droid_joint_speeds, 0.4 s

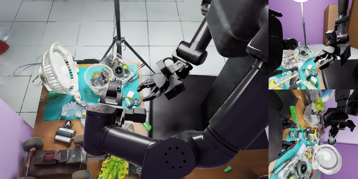R joints 26 -17 44 -84 -6 -15 -25, 252 -19 56, 86 32 -40, 34 -94 -1, 48. L joints -39 30 -63 -64 -85 -63 34, 353 -3 185, -21 -94 -27, 8 26 -96, 1. Camera 318 470 889, -3 -53 -85, -100 6 0

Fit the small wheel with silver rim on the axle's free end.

[-0.05, -0.05, 0.09, 0.00, -0.07, -0.01, -0.07, 0.54, -0.28, -0.25, -0.25, 0.32, -0.35, -0.10, 0.39, 1.00]
